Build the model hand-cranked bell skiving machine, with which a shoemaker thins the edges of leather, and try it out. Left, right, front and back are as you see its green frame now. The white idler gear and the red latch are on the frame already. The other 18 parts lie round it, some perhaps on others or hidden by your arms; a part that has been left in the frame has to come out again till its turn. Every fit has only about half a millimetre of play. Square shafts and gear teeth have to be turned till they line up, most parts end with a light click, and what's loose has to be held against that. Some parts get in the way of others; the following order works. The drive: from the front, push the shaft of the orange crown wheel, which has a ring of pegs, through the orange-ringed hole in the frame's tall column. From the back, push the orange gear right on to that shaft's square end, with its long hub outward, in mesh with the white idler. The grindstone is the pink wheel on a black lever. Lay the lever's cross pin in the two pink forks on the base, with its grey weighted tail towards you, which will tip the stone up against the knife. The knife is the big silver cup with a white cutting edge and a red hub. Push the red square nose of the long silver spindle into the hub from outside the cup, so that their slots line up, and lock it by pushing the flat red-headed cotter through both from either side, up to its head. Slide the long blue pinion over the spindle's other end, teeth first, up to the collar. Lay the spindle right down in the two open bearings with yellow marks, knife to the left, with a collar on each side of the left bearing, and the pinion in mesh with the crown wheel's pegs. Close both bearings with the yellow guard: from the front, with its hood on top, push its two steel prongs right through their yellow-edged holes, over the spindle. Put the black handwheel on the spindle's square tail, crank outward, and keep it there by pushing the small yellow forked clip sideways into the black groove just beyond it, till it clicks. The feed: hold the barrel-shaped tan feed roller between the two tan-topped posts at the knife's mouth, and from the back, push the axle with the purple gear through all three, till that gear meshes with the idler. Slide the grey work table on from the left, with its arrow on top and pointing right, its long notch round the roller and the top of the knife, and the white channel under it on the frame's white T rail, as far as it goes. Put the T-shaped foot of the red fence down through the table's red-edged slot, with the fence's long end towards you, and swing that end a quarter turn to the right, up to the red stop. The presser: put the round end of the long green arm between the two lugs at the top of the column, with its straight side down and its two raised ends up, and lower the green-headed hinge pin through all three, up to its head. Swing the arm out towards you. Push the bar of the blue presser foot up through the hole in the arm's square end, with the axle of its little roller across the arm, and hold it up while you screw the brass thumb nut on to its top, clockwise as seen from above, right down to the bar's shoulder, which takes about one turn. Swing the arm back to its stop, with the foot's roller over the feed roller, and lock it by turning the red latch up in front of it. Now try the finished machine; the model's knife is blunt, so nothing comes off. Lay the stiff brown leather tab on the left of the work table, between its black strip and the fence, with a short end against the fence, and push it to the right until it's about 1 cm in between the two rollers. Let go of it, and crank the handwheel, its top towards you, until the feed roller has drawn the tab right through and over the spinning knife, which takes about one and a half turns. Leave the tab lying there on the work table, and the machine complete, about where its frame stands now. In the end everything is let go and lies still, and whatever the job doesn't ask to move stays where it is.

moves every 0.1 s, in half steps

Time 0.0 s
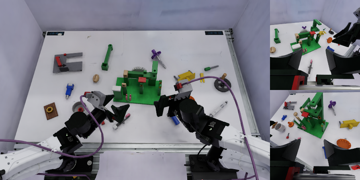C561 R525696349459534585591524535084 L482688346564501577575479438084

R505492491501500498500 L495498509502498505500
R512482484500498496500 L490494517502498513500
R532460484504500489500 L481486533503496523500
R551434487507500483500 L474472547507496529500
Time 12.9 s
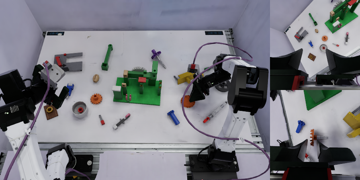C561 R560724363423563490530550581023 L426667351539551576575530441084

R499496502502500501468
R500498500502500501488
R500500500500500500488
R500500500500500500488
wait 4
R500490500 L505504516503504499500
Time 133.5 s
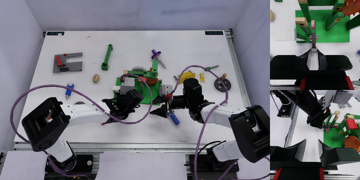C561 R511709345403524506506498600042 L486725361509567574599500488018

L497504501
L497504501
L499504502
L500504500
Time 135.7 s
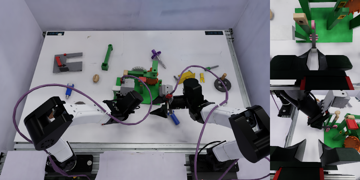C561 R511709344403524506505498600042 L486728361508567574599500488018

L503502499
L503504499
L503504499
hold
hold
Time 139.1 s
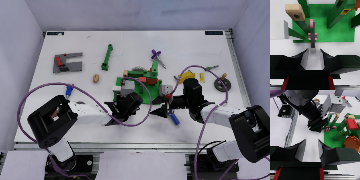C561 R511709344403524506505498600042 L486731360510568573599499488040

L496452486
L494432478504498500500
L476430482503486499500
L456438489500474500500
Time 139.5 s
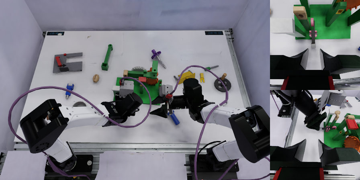C561 R511709344403524506505498600042 L486725357510568572599498489040

L430458495495460502505
L409472495494450503505
L399476496494444503512
L394472500496440503509
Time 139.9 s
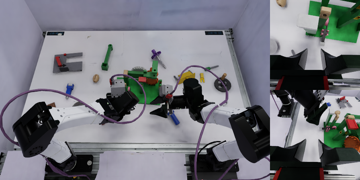C561 R511709344403524506505498600042 L475723355496572569600498508049

L396472501497440501515
L397470500499440502510
L397472495501440503516
L398470493503440504510
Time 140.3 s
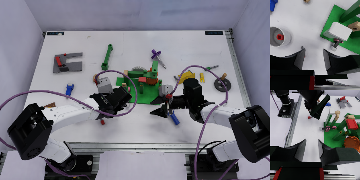C561 R511709344403524506505498600042 L462722355478575563594498535067

L397470491504440505515
L396468490506440506509
L395466487508440507512
L394466484507442508506
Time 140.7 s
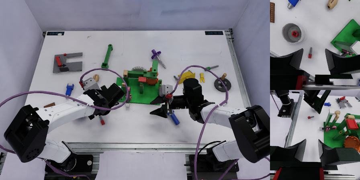C561 R511709344403524506505498600042 L450721354462575554580498559081

L422468488507458508500
L426472488506462510500
L432474490508468511500
L431476491508468511500
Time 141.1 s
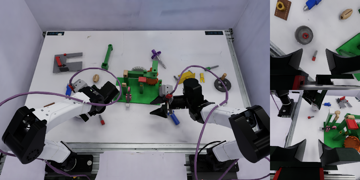C561 R511709344403524506505498600042 L441720352452575546568498573083

L436476492508474511500
L444484494506480510500
L450490495503486511500
L453496494502490513500
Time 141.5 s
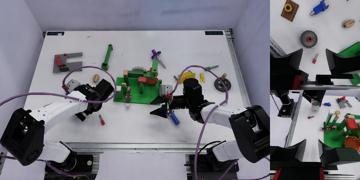C561 R511709344403524506505498600042 L436719352448574543561496579083

L456500493502494513500
L459502495502496513500
L460500498503496511500
L463498500502496513500
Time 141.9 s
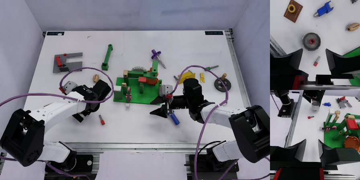C561 R511709344403524506505498600042 L432721352447574541558497582083

L469496499500498512500
L474494497500500512500
L475494495499502513500
L474494493499502513500
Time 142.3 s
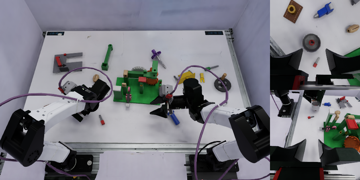C561 R511709344403524506505498600042 L432721352446574541557496582083

L474492493499502513500
L474492493499500513500
L478492494499500511500
L486494497500500509500
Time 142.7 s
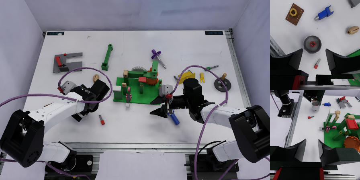C561 R511709344403524506505498600042 L430720353444571542558497582083

L490496494497500505500
L494498494
L497500494
L500502496
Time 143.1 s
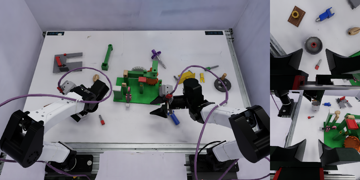C561 R511709344403524506505498600042 L429720352443570542558499582083

L501502498
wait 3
L499500502501496498500
L494500503499492497500
L494500503499490497500
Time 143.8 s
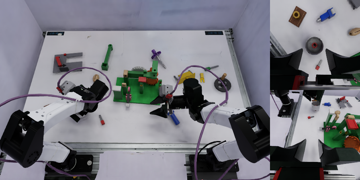C561 R511709344403524506505498600042 L428720352442571540557500582083

L498500503499492497500
L504500505
L509500508
L509498509
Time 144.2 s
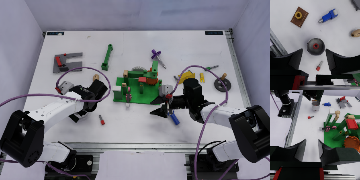C561 R511709344403524506505498600042 L427720351441571539555501583083

L509498509
L509502509502492497500
L507508508502490497500
L501524507502480497500
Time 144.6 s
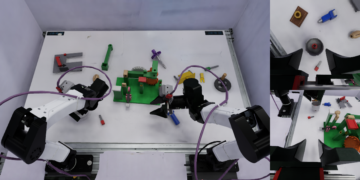C561 R511709344403524506505498600042 L427721352440571537553500585083

L495532504502474497500
L495532504504472497500
L496526507505480496500
L499520506505486496500
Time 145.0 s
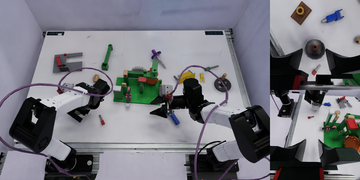C561 R511709344403524506505498600042 L426726352435570530543501590083

L496516507505492496500
L499518506505496496500
L499520506
L496524503
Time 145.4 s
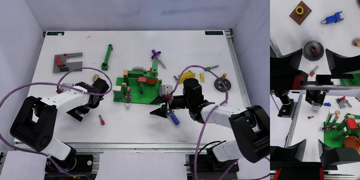C561 R511709344403524506505498600042 L425726354436570530540498592083

L494526499
L494524494
L498518495
L498514495
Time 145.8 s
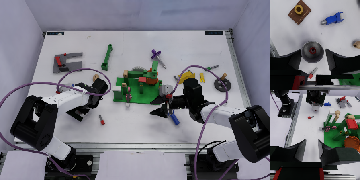C561 R511709344403524506505498600042 L425728355436570530539496592083

L498514492
L498514492495502502500
L498512492495502502500
L498508495496502500460
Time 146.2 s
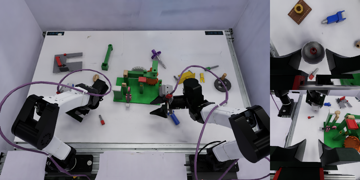C561 R511709344403524506505498600042 L425729354435570529539498592078

L500502496498502499460
L501500498498500499460
L501500498500500500460
L501500498500500500460
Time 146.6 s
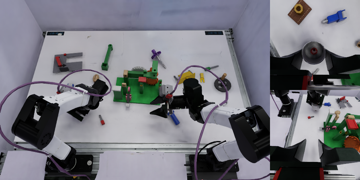C561 R511709344403524506505498600042 L425730354435570529540499592072

L499500497500500500460
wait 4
R496482503 L501490498
R494466506499498502500 L501480498
R485438510501496503510 L506468501502500497490
R477412517502494505510 L511454504504500493490
